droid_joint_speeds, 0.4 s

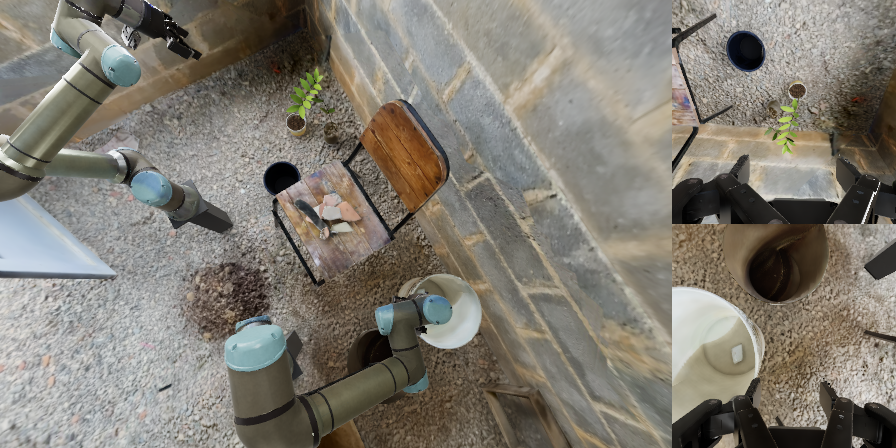R joints 70 -73 106 -122 -91 -63, 549 -452 531, -5 1 -100, -68 73 4, 63. L joints 106 -112 105 -110 -99 17, 396 595 865, 47 -2 -88, 3 100 -1, 87. Camera 387 -241 1620, 10 16 -98, 84 -54 -1

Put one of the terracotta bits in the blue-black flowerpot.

[0.00, 0.00, 0.00, 0.00, 0.00, 0.00, 0.28, -0.77, 0.58, -0.24, -0.04, 0.09, -0.02, 0.00]
